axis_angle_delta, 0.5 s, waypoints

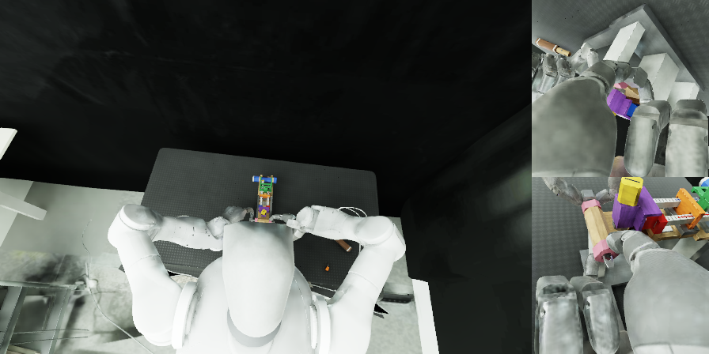R 370 -27 96, 18 97 -17, 60 2 80, 19, tips -40 -83 194, -38 -109 194, -21 -77 97, -3 -80 91, 17 -87 79. L 370 59 92, 5 -52 -86, 99 11 -1, 14, tips -41 89 191, -40 110 192, -20 80 100, 0 82 92, 19 85 84. Camera 52 -12 1242, 43 2 -90, 10 -99 2

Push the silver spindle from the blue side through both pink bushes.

right position: 0.0 0.0 0.0; rotation: 0.27 0.48 -0.83 0.1; gripper: 0.0; thumb: 0.0 0.0 0.0; index: 0.0 0.0 0.0; middle: 0.0 0.0 0.0
left position: 0.1 -1.0 0.0; rotation: 0.46 -0.89 -0.08 0.5; gripper: 0.0; thumb: 0.0 0.0 0.0; ring: 0.0 0.0 0.0; little: 0.0 0.0 0.0
